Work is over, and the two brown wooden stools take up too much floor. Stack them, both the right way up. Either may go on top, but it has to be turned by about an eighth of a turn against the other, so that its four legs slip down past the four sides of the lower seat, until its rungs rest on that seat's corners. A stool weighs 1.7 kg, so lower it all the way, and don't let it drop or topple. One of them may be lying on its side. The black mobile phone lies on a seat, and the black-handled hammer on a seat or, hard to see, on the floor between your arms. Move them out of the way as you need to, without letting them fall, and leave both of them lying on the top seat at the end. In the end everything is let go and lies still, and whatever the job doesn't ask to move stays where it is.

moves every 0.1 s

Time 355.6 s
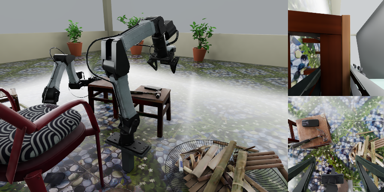C522 R528554470528587540583499444098 L413613595600502505502400499048

L522498500500499499490
L514501504499496500490
L505501510499494500490
L500501514499492500490
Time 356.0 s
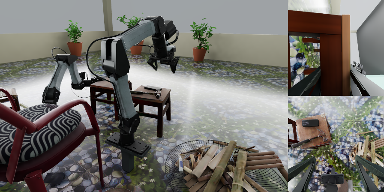C522 R528554470528587540583499444098 L418613591600502500502400499048

L499501514499491500490
L499501515499491500490
L499501514499491500490
L499501514499491500490
L499501514499492500490
L499501514499492500490
L499501514499492500490
L499501513499492500490
L499501513499493500490
L499501513499493500490
L499501512499493500490
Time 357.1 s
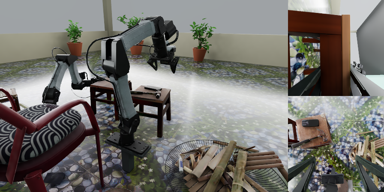C522 R528554470528587540583499444098 L418613591600502500502400499048

L499501512499493500490
L498501512499493500490
L498501512499493500490
L498501512499493500490
